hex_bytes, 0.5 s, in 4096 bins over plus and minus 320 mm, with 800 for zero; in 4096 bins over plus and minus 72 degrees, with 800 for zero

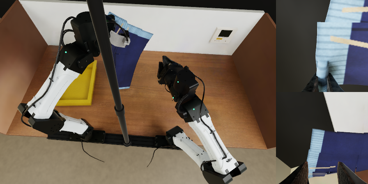R 117 475 436, -26 4 97, -32 94 -12, 35. L -99 351 542, 25 5 97, -35 94 4, 12. Camera 912, 1 86 51, 100 -2 0

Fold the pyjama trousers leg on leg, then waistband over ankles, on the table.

8087FD801805805801A6E801801801801801805FFF
